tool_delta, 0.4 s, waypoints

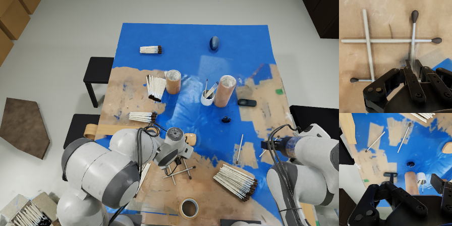R 417 762 284, 3 90 44, -100 2 3, 75. L 26 1118 334, 1 100 0, -31 0 95, 16. Camera 1140, 0 87 49, 100 0 0

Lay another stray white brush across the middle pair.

R500470559501509516449 L507502466500500500508
